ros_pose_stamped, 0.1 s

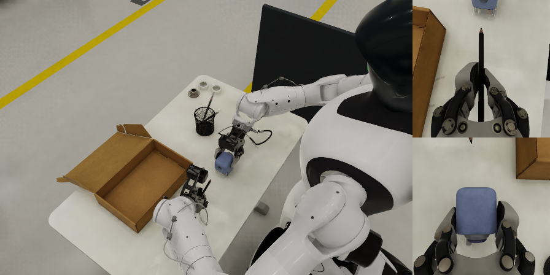R 403 -14 56, 2 72 -69, 100 -4 -1, 62. L 390 171 80, 9 -74 -67, -99 -12 0, 7. Camera 47 666 1126, 35 -54 -77, -84 -54 0
right_pose: {position: {x: 0.4026, y: -0.0139, z: 0.0559}, orientation: {x: -0.664, y: -0.638, z: -0.278, w: 0.275}}
right_gripper: {position: 0.0618}
left_pose: {position: {x: 0.3897, y: 0.1713, z: 0.0801}, orientation: {x: 0.682, y: -0.607, z: 0.305, w: 0.269}}
left_gripper: {position: 0.0068}

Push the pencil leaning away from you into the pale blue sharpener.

right_pose: {position: {x: 0.3966, y: -0.0170, z: 0.0586}, orientation: {x: -0.654, y: -0.645, z: -0.279, w: 0.281}}
right_gripper: {position: 0.0205}
left_pose: {position: {x: 0.3884, y: 0.1483, z: 0.0708}, orientation: {x: 0.679, y: -0.610, z: 0.304, w: 0.273}}
left_gripper: {position: 0.0000}
